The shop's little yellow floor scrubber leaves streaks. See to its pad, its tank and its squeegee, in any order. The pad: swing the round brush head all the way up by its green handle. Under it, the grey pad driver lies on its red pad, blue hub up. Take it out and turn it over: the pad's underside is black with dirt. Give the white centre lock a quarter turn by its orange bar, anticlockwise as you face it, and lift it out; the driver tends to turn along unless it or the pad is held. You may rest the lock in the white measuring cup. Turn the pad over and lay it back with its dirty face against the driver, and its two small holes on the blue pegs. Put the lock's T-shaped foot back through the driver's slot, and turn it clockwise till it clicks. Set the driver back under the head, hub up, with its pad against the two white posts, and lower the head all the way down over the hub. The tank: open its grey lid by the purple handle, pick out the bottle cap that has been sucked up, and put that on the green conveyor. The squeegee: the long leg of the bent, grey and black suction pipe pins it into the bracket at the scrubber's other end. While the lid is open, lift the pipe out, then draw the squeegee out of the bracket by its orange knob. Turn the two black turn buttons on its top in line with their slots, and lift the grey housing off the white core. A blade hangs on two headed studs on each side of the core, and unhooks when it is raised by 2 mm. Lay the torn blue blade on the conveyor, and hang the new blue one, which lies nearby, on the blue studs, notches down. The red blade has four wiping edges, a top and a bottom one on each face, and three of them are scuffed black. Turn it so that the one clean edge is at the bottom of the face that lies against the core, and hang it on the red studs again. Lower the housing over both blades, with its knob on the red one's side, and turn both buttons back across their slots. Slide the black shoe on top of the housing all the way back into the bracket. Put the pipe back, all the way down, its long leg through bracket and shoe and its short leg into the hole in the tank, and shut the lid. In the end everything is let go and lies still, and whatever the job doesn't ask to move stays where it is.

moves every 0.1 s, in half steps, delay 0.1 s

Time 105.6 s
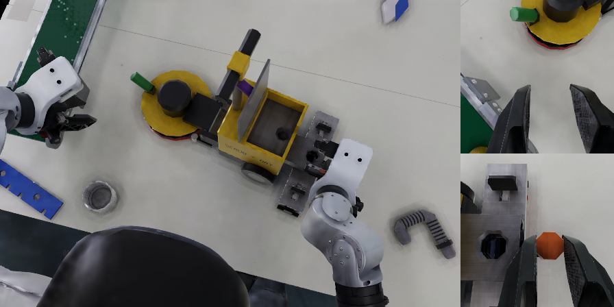C574 R546676297529571564591501458019e543647225 L445660314548582531556499417032e414626258

hold
hold
R508500498
R517500494
R526500489
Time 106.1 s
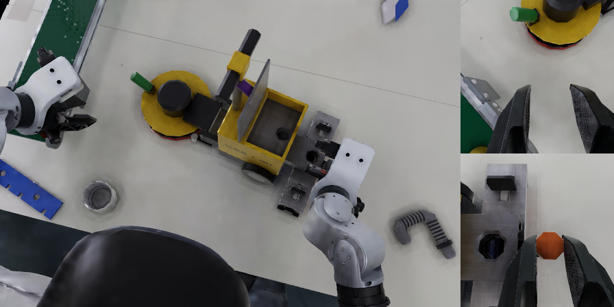C574 R547676297528571565591502459019e543646224 L445660314548582531556499417032e414626258

R532498488
R522498490
R520498491
R520498491
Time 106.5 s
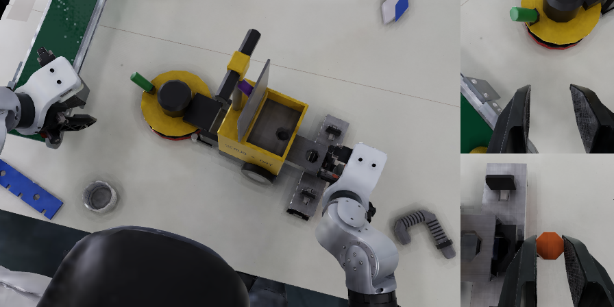C574 R551676295528571565591502459019e546645222 L445660314548582531556499417032e414626258

R524498490
R517498494
R515498494
R517498494
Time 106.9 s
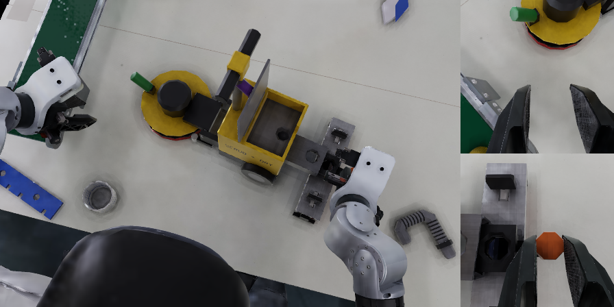C574 R553676294528571564591502459019e547644221 L445660314548582531556499417032e414626258

R521498493
R521498493
R517498496
R512498497
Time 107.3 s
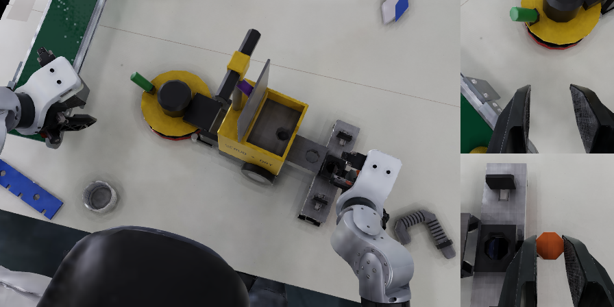C574 R555676293528571564591502459019e548643220 L445660314548582531556499417032e414626258

R508498500
R508498500
R508498500
R508498500
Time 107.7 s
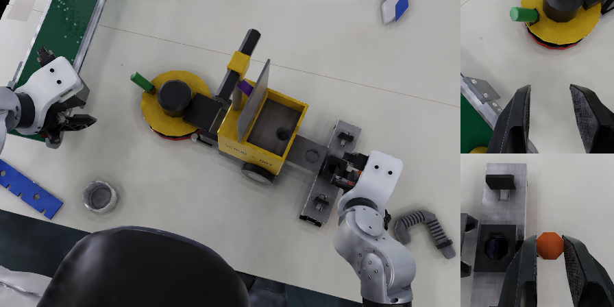C574 R556676293527571564591502459019e548643219 L445660314548582531556499417032e414626258

R506498499
hold
hold
hold
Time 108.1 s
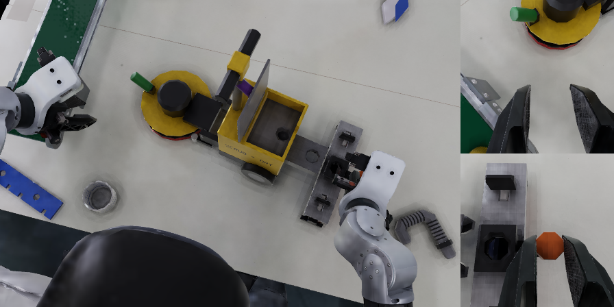C574 R556676292528571564591502458019e548643219 L445660314548582531556499417032e414626258

hold
R507474496
R513450493
R519444462501482504490
R523452438502464508490
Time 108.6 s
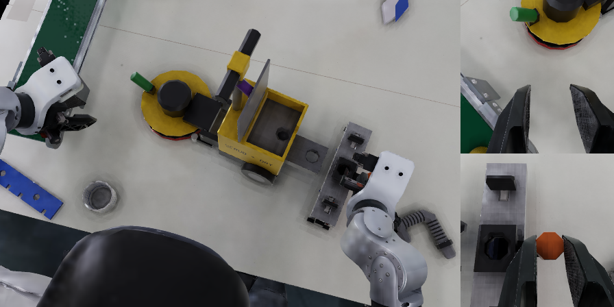C574 R559671289528572564591501460019e551638214 L445660314548582531556499417032e414626258

R521462404500440508490
R507460397503424514490
R478458413508414508490
R449458437514408505490
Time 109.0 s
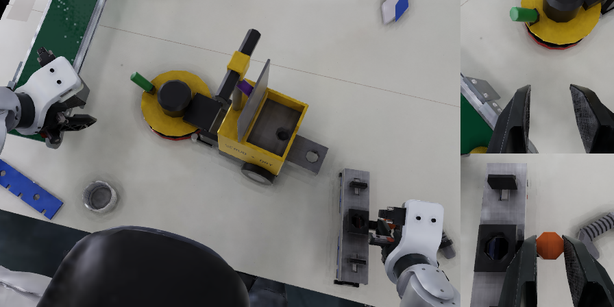C574 R562670270501577563599506491019e556625200 L445660314548582531556499417032e414626258

R409466468517404502490
R385480480514406498490
R360490503514410498490
R347502508508416500490
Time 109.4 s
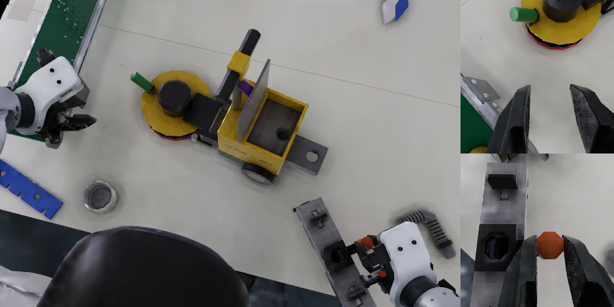C574 R547664264465572560589505545019e557616195 L445660314548582531556499417032e414626258

R342508522506424500490
R343516524502430500490
R350528528494438500490
R354536527489442497490
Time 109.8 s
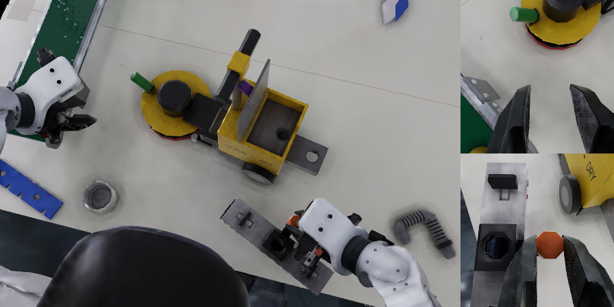C574 R517662274440567543554496584019e561623214 L445660314548582531556499417032e414626258

R368538532486448495490
R391546532485454489490
R429552522487468491490
R462556514490482492490
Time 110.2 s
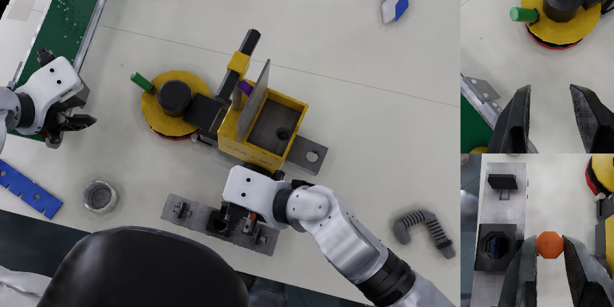C574 R496665281432569524530497595019e557632236 L445660314548582531556499417032e414626258

R488556503493492496490
R489546505
R495528503
R494512500
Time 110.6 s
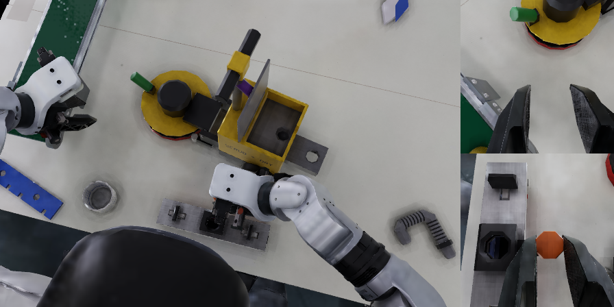C574 R494676282433572517525500597019e553635240 L445660314548582531556499417032e414626258

R494500500
R492498500
R494498501
R494498501
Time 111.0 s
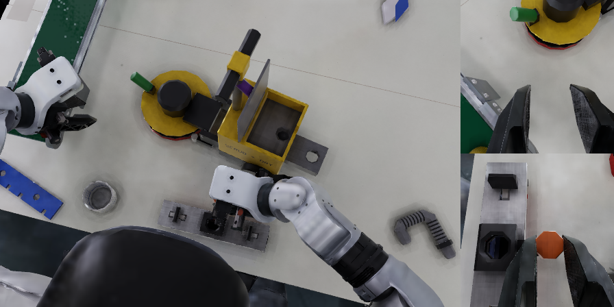C574 R494676282433572517525500597019e553635240 L445660314548582531556499417032e414626258

R496496501
R496496501
R496498501
hold
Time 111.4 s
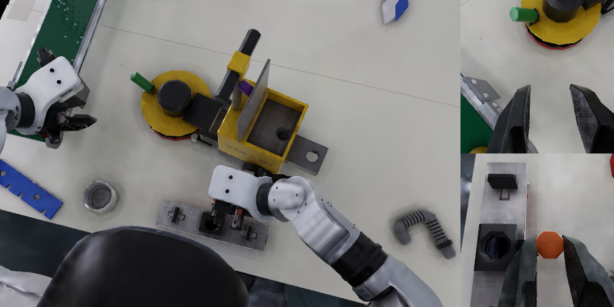C574 R494676282432572517525500597019e553635240 L445660314548582531556499417032e414626258

hold
hold
hold
R500500500500500500514
R500500500500500500509
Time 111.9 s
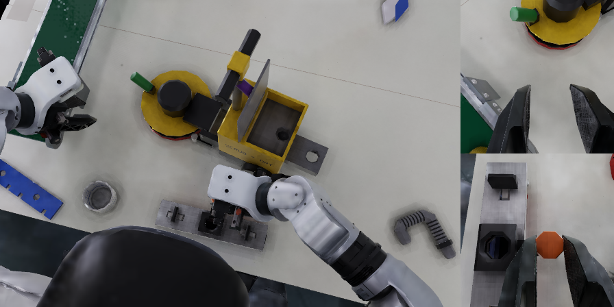C574 R493676282432571517524500597021e553635240 L445660314548582531556499417032e414626258

R502500501500500500505
hold
hold
hold
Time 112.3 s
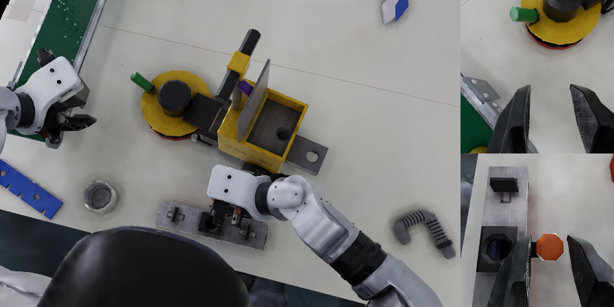C574 R493675282432571517524500597027e553635240 L445660314548582531556499417032e414626258

R519484495
R537468491
R550458460495498481507
R557464434489496464507
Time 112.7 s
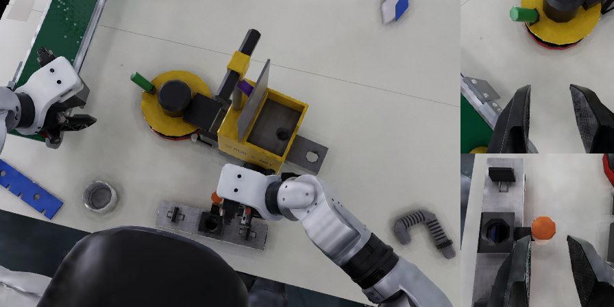C574 R499672281435574517524499597029e556631239 L445660314548582531556499417032e414626258

R563482418485494448509
R565500417484494444506
R543510443488496460500
R523512467491498480500
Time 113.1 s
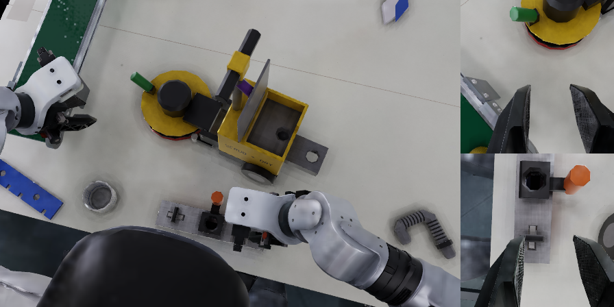C574 R510669269459591510520498598038e561624240 L445660314548582531556499417032e414626258

R507508488495500495500
R502504493
R503502495
R503502495
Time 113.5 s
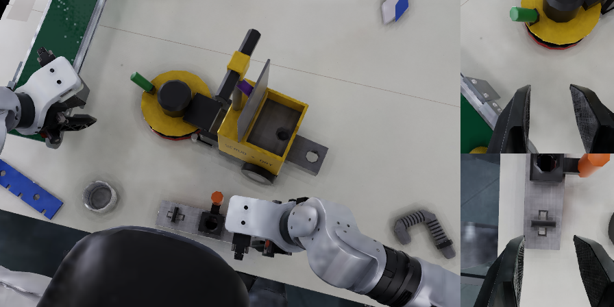C574 R510670268461592509520499598038e561624240 L445660314548582531556499417032e414626258

R501502496
R501502496
hold
hold
hold
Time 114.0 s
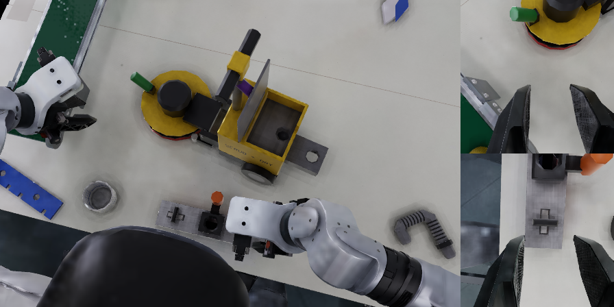C574 R510670267461592508520500598038e561624240 L445660314548582531556499417032e414626258

hold
R494516501
R490526502
R489532505502498500500
R494526508
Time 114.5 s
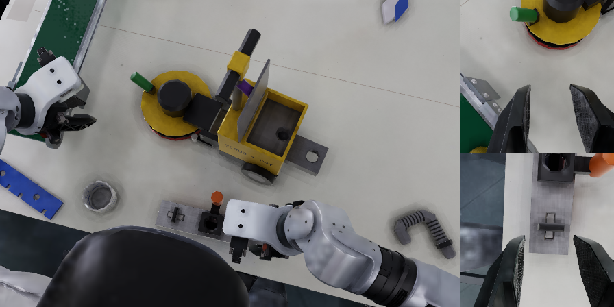C574 R509673266461592506519501598038e560625240 L445660314548582531556499417032e414626258

R494522508
R494520508
R496514507
R496514507
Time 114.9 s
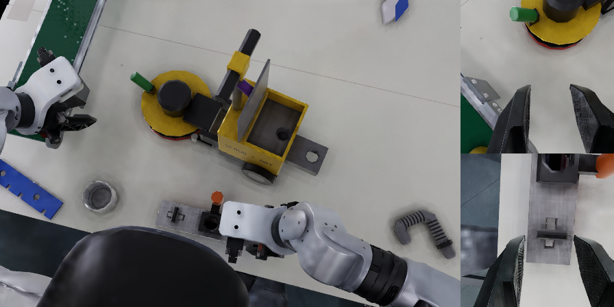C574 R508677267461592506518501598038e559627241 L445660314548582531556499417032e414626258

R494514508
R493516506
R495510505
R499504504
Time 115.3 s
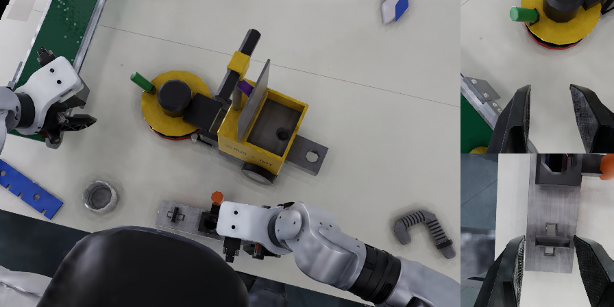C574 R507679267461592507518501598038e558628241 L445660314548582531556499417032e414626258

R500500506502500500481
R500500506502500500481
R499500504502500500488
R499500504502500500493
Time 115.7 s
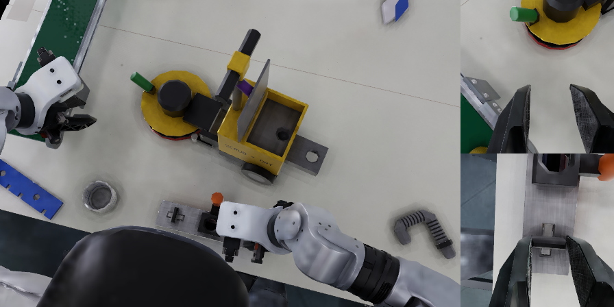C574 R507679267461592507519500598026e558628241 L445660314548582531556499417032e414626258

R501500504502500500493
R501500504500500500493
hold
hold
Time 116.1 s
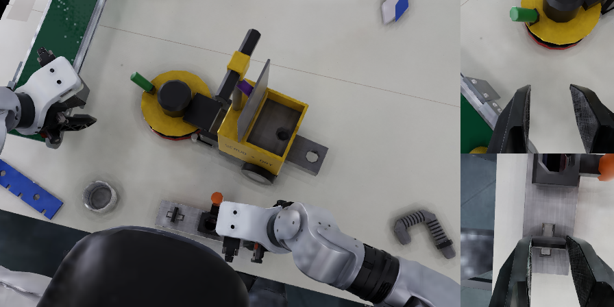C574 R507679267461592507518501598026e558628241 L445660314548582531556499417032e414626258

hold
hold
R500500500501482498490
R500500500501462496490
R501502496500444494490
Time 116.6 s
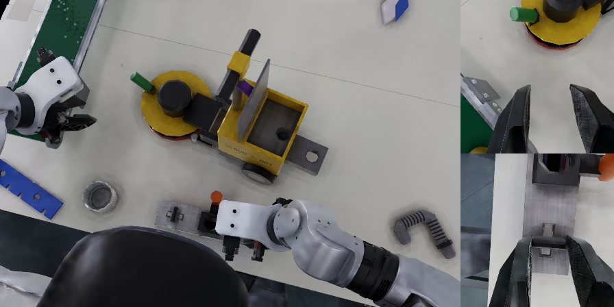C574 R507679268462592505509499600026e558626243 L445660314548582531556499417032e414626258

R499504490499436494490
R501504489497432495490
R501504489497430495490
R504502491499430494490
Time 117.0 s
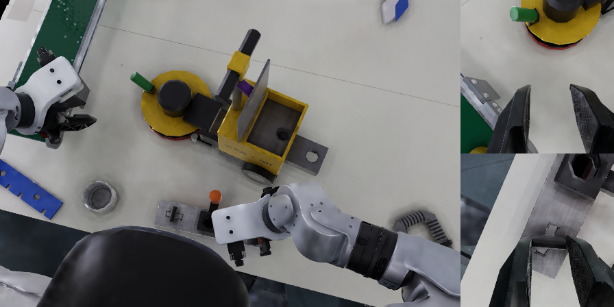C574 R507679268466594491471499596026e557621249 L445660314548582531556499417032e414626258

R504502491500430494490
R504500493501430496490
R503500495501432496504
R505500495503432495500
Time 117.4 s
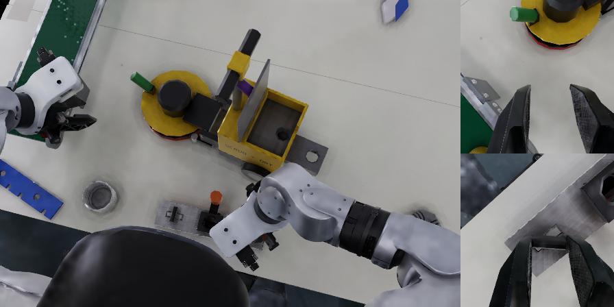C574 R507679268475595479434499575026e554618254 L445660314548582531556499417032e414626258

R505500497503432495490
R505500497503432495490
R508500498503432495490
R508500498503436495490
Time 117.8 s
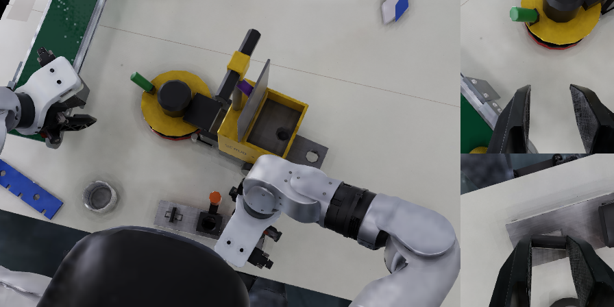C574 R507679267487596474409499542026e550617259 L445660314548582531556499417032e414626258

R508500498503440497490
R508502498501464498490
R506500499500484498504
R506500499
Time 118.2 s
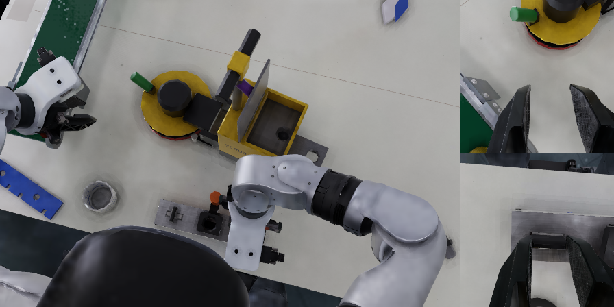C574 R507679267494596474402499519026e547617262 L445660314548582531556499417032e414626258

R504500499500498498490
R504500499
R504500499499500496504
R504500499
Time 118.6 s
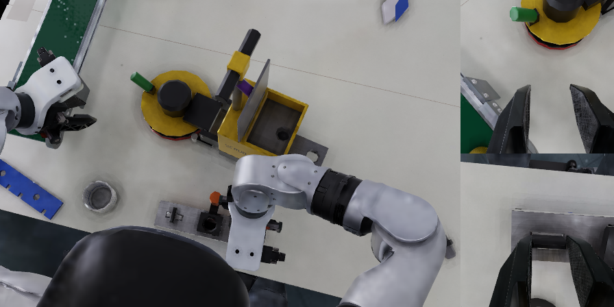C574 R507679267494596473402499518026e547617262 L445660314548582531556499417032e414626258

R504500499500500498490
hold
R502500500500500498504
R502500500500500500514
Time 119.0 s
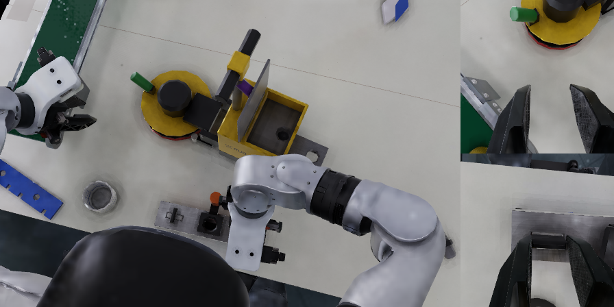C574 R508679267495596473402500517026e547617262 L445660314548582531556499417032e414626258

R502500500500500500511
R497498503500502502507
R494498501
R494498501
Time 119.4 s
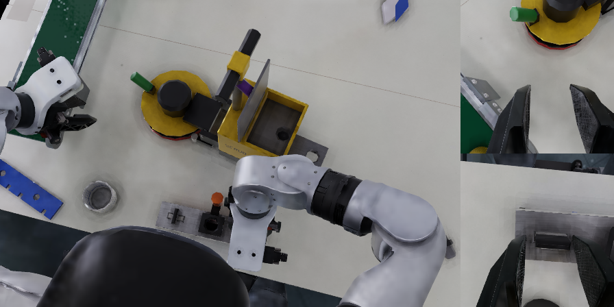C574 R509679267497596473402502517036e548616262 L445660314548582531556499417032e414626258

R494498501
R494476508501504504500
R493454512499506504500
R480446511496530507500
R468450510493552512500
R456458507490572517500
